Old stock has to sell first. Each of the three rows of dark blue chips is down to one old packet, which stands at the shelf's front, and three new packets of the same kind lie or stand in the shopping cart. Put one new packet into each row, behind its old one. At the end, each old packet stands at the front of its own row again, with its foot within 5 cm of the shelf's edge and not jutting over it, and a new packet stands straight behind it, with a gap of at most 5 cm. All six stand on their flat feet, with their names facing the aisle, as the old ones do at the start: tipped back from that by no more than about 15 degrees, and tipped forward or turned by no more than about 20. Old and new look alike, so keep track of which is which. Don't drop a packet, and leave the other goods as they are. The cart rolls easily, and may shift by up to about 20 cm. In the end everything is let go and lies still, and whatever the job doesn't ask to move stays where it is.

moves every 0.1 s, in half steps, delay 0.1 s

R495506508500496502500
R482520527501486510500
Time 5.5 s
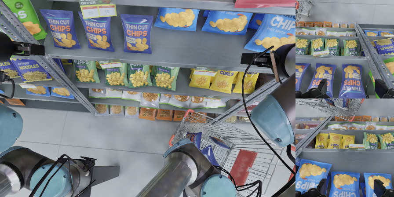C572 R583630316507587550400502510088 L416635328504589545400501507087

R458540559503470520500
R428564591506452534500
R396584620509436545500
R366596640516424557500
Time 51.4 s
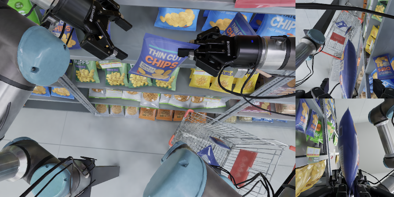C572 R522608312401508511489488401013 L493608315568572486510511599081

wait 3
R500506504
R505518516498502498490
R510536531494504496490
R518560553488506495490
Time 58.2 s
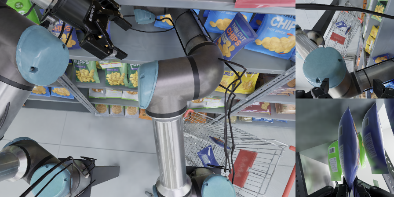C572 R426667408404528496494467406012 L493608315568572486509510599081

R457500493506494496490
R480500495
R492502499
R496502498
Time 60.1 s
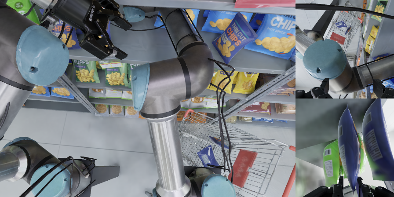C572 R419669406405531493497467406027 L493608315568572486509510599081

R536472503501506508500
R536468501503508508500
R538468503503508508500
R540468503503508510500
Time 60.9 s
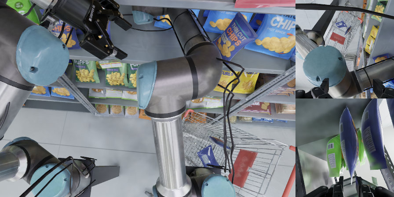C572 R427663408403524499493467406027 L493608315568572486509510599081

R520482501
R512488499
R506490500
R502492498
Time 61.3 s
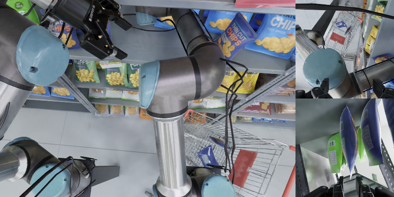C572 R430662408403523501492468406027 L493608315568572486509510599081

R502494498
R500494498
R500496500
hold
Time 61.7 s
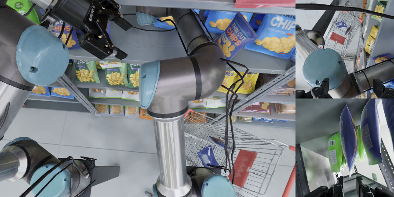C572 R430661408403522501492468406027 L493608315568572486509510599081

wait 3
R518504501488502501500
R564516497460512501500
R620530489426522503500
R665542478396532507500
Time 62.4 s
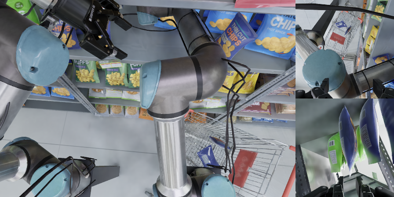C572 R433661408403522501490463408027 L493608315568572486509510599081

R682546469384536508500
R660540467396534509500
R614530472424524507500
R569520479452516505500
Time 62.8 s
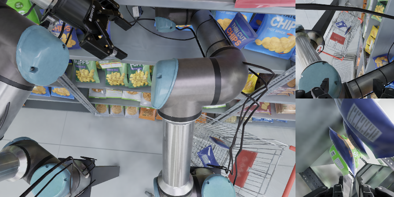C572 R453666405402521505481428434027 L493608315568572486509510599081

R537512487474508504500
R518506493488504501500
R508504495
R504502498
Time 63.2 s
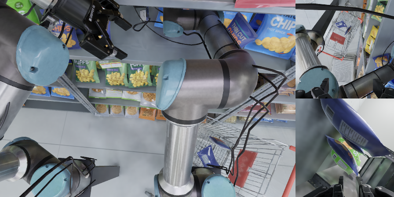C572 R459667403402520507479418446027 L493608315568572486509510599081

hold
hold
hold
hold
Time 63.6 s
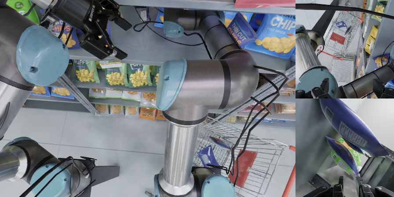C572 R460668403402520507479418447027 L493608315568572486509510599081

hold
R508504501
R534512502496504496500
R574526499489510491500
R623544487483518483500
R670562468474522476500
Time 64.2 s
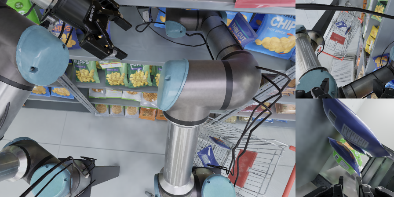C572 R464669403403522508477417449027 L493608315568572486509510599081

R708580437468524470500
R731594395462522469500
R682576405468516476500
R683580367464514476500
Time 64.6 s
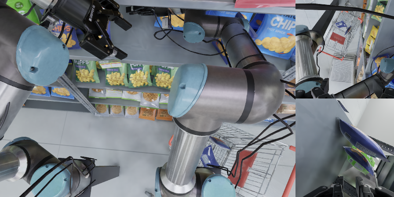C572 R487678397407535514463415462027 L493608315568572486509510599081

R676580329460510479500
R636564354467508484500
R633564318463504487500
R621560289461502491500
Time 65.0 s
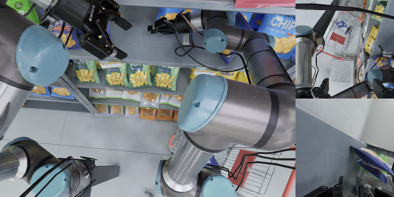C572 R508687380412545513453415477027 L493608315568572486509510599081

R609554260458498495500
R580540304466498498500
R560530301468496502500
R541520315472496506500
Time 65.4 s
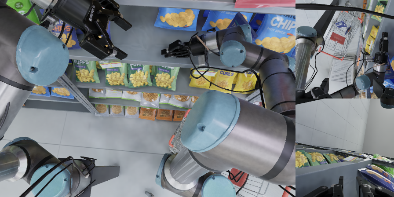C572 R521694355413549505450414490027 L493608315568572486509510599081

R528514330474496508500
R518508362480496507500
R509504407486498505500
R504502446492498503500
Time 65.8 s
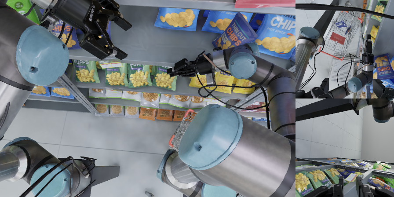C572 R525696335412547499453412499027 L493608315568572486509510599081

R502502472
R501502488
R500500494
hold
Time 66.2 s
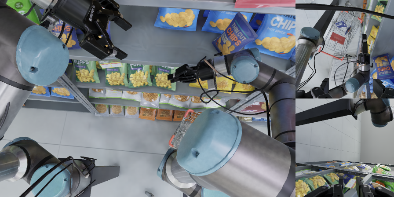C572 R526696330412547497453412501027 L493608315568572486509510599081

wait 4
R510512503498502500500
R534540504496506498500
R570584503490514497500
R612634496483520493500
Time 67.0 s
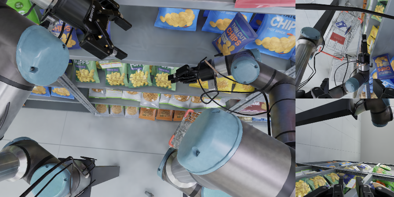C572 R527697330412547497453412502027 L493608315568572486509510599081

R649682483477528492500
R676722459471536490500
R642682462475530492500
R644698438473534492500
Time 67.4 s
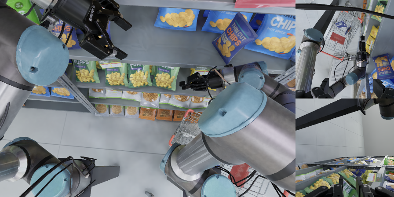C572 R543717328413550503451414514027 L493608315568572486509510599081

R638708412469536492500
R607666424475530494500
R603678402472532494500
R590678385470536496500
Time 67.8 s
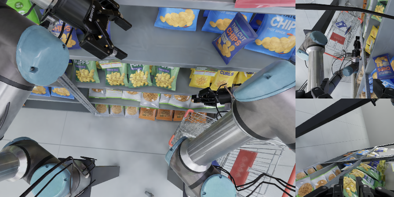C572 R560740320416553509452418531027 L493608315568572486509510599081

R581682370468538496500
R562674363466540498500
R543650371468538500500
R524620388472532500500
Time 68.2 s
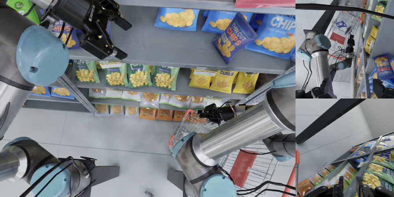C572 R570761306419556515456424548027 L493608315568572486509510599081

R510584417480524501500
R504554446488516501500
R500530468492508501500
R499516484
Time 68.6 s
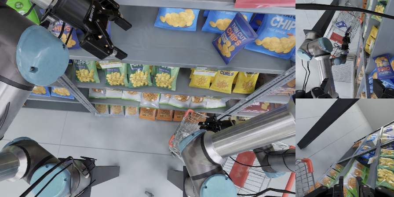C572 R572773295420557518462429560027 L493608315568572486509510599081

R499508492
R500504496
hold
hold
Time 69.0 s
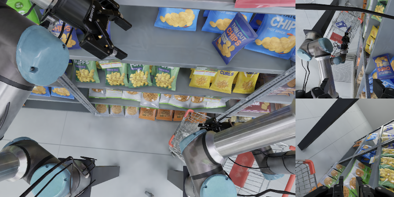C572 R572774293420558518463430561027 L493608315568572486509510599081

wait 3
R508508501500502498500
R534530506496510496500
R573566509491522491500
R617610512483536485500
R659654509476550480500
R692694498472564476500
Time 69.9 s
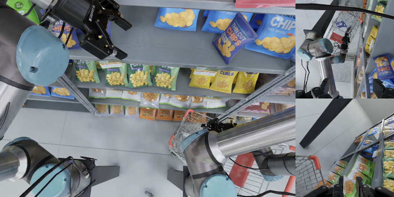C572 R580781294424561522466433566027 L493608315568572486509510599081

R658660497476552480500
R669684482474562480500
R674706468472570478500
R638668470479558483500
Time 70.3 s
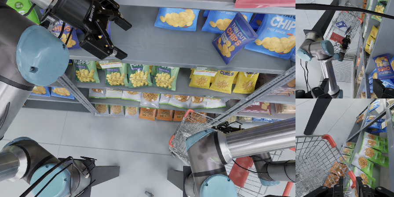C572 R600803294437570532478444580027 L493608315568572486509510599081

R645692456477568482500
R642706442475574482500
R611664450481560485500
R608678440479568483500
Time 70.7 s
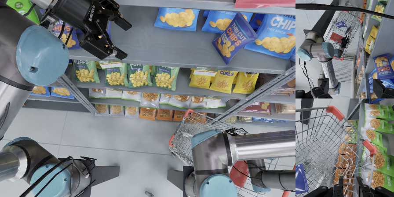C572 R618826289453578540498454589027 L493608315568572486509510599081

R595680433479570483500
R587682428481574483500
R571672427483572485500
R554646436485564487500
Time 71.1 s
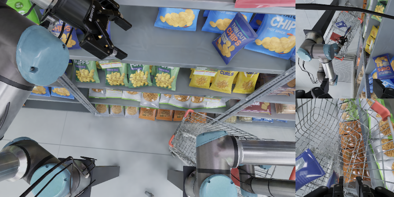C572 R631848281470585544521461590027 L493608315568572486509510599081

R535608451489548491500
R520568469493532492500
R511538481496518496500
R505520490498510498500
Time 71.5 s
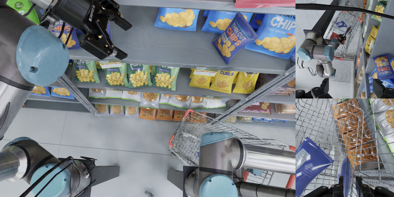C572 R635862275484588545539464585027 L493608315568572486509510599081

R504510496
R504504498
hold
hold
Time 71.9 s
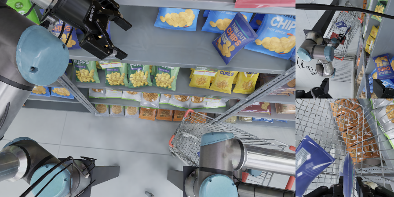C572 R636864274486588544542465584027 L493608315568572486509510599081

hold
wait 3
R498508502500500500516
R498516504498502500516
R497524508498504500532
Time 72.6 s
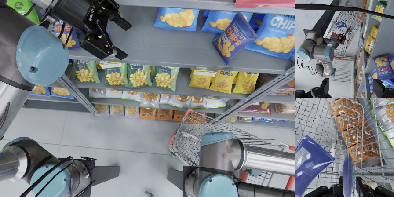C572 R636864274486588544542465584027 L493608315568572486509510599081

R495530510498504502532
R495532510498504502535
R495534510496504502532
R495536512498504502516
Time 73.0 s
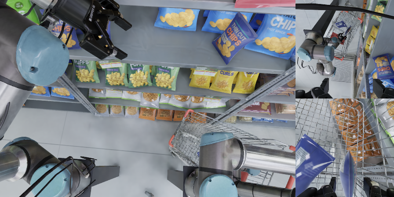C572 R636867275486589544543465583057 L493608315568572486509510599081

R493540517498502502513
R493542519
R493538519
R491540521500500500490
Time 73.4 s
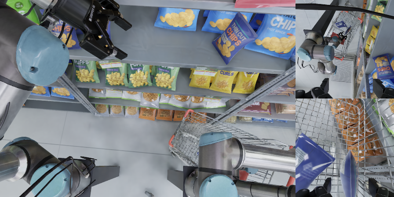C572 R636872276486589543545467583072 L493608315568572486509510599081

R491540521500500500490
R491540521500500500490
R491536519
R493528515500500500460
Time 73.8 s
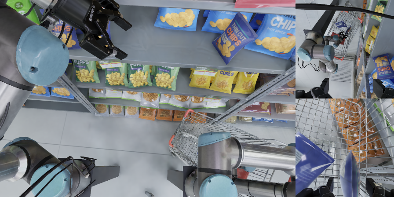C572 R635876279486589543545467583063 L493608315568572486509510599081

R495520510500500500460
R497512508500500500460
R496506506500500500460
R496504504500500500460
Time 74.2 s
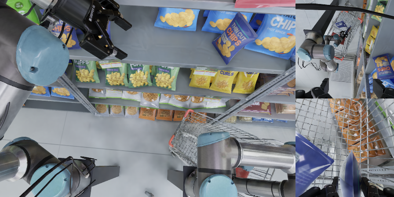C572 R634879280486589543545467583041 L493608315568572486509510599081

R498502502500500500465
R498502502500500500466
R498500502500500500467
R498488502500500500467
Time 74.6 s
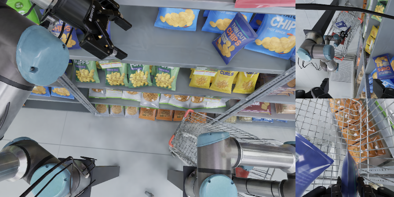C572 R634879280487589543545467583033 L493608315568572486509510599081

R498476502
R498476500
R500468500
R502462500
R502456500
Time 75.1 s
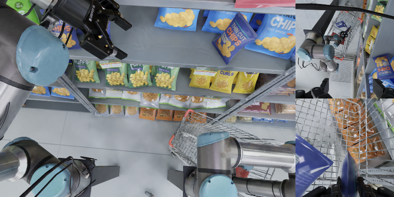C572 R634877280486589543545467583032 L493608315568572486509510599081

R502452500
R502454500
R502464500
R502476500
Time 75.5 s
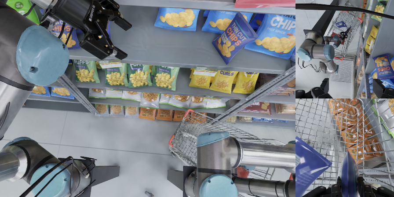C572 R634872280486589543545467583032 L493608315568572486509510599081

R504484500
R504492500
R504494500
R502496500
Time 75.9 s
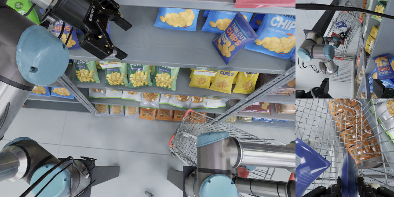C572 R634870280486589543545467583032 L493608315568572486509510599081

hold
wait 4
R502494500500502502490
R504470504503504508490
R509430507505510518490
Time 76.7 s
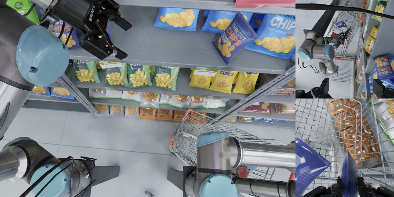C572 R634869280486589543545467583032 L493608315568572486509510599081

R507382514508516529490
R503332518511522541490
R490282523512528551490
R472240528512532561490
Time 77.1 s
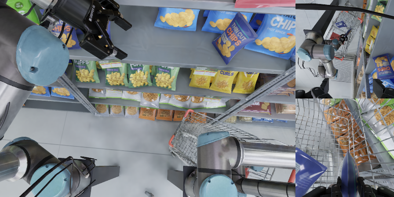C572 R635857282480586547553470579032 L493608315568572486509510599081

R471288522510526549490
R450266528510528553490
R428246531510530559490
R436296527507524548490
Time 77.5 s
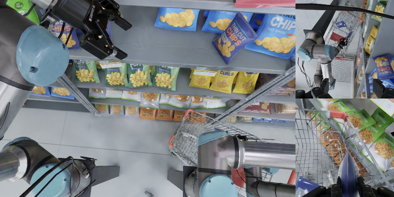C572 R632829285467578554568480571032 L493608315568572486509510599081

R414272530508526554490
R394260534506528556490
R412308528505522546490
R396298531503524548490
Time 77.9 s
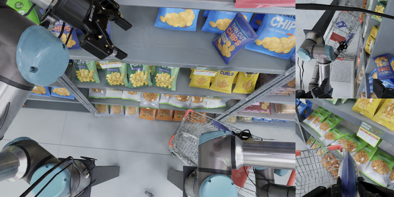C572 R622801289457567560578494562032 L493608315568572486509510599081

R388304534503524548490
R382310534503524548490
R388332532503520544490
R410372524503516536490
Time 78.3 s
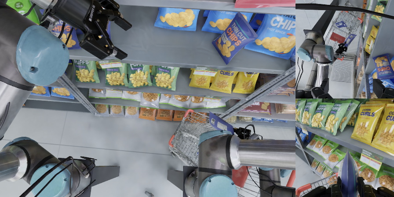C572 R610777293451557566583509554032 L493608315568572486509510599081

R439416516502510524490
R463450511501506514490
R480474505501504508490
R490488503
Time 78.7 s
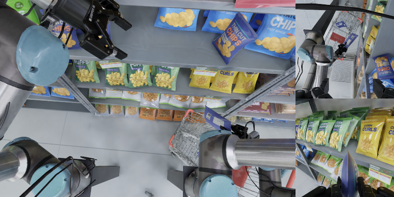C572 R601765295448551569584518550032 L493608315568572486509510599081

R496494500
hold
hold
hold
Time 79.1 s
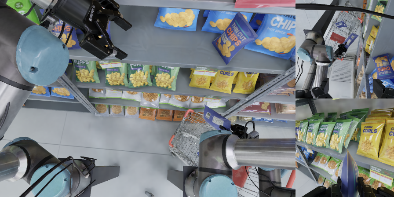C572 R600764295448550569585519550032 L493608315568572486509510599081

R500500500500494496490
R502494498499480488490
R506484498500456474490
R510468499503430460490
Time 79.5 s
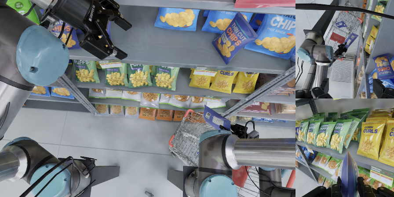C572 R600763295447551568584518552032 L493608315568572486509510599081

R514442505506402445490
R517408515511378433490
R516366529515356427490
R505322542519340422490
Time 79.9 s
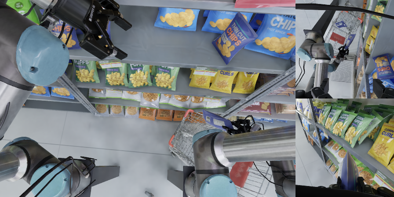C572 R601757295437561548562502579032 L493608315568572486509510599081

R488280553523332424490
R466246557525328428490
R465294545518368447490
R446284536519374451490
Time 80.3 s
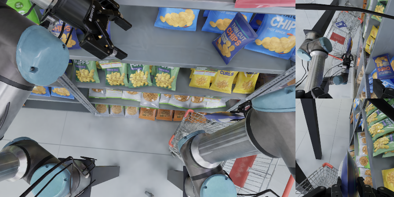C572 R601734301440579510496484599032 L493608315568572486509510599081

R432284525517380457490
R423282516517384459490
R422300506516396465490
R434342499510420473490
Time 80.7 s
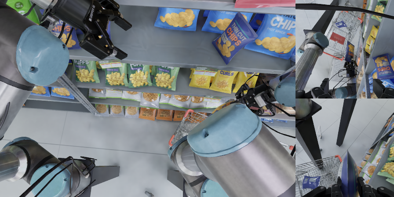C572 R594708304456589490445483582032 L493608315568572486509510599081

R454394497507446481490
R474438496503468490490
R486468499502484494490
R494484500502492496490
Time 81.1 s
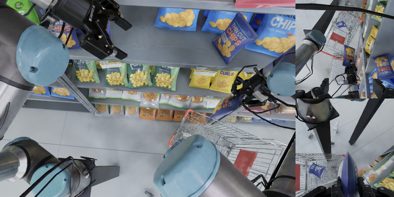C572 R587693304468593483425486564032 L493608315568572486509510599081

R498492502
R500496502
hold
hold
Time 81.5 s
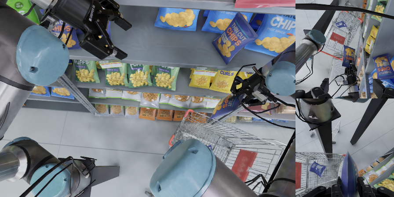C572 R587692304470594483423487562032 L493608315568572486509510599081

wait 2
R498496504502496502490
R493480517508488501490
R484458535516472501490
R472430556528454500490
R455398577538436499490
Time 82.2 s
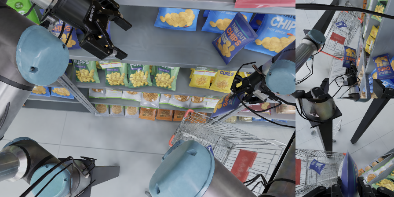C572 R586690306471594484420485557032 L493608315568572486509510599081

R436370591548420497490
R417342600556406496490
R397320600562394494490
R378304595566386491490
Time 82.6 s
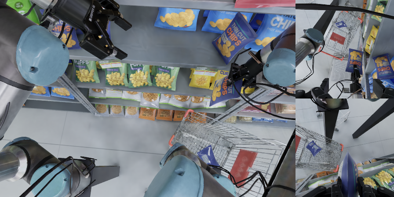C572 R580675316476597494406478526032 L493608315568572486509510599081

R361292582567382489490
R390340558552408492490
R383338544549410490490
R380342531549412490490
